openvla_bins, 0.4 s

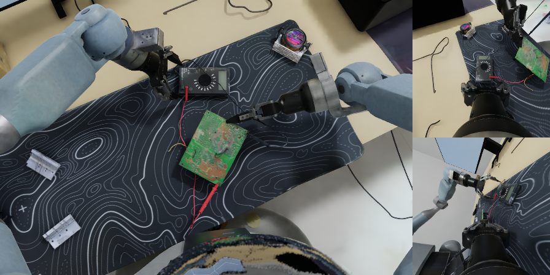R 52 -38 974, -94 27 19, 17 -9 98, 2. L -64 -140 1062, 46 20 86, -1 98 -22, 88. Camera 1028, 0 -21 -98

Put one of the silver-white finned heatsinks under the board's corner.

128 128 128 128 128 128 0 85 132 96 128 127 137 199
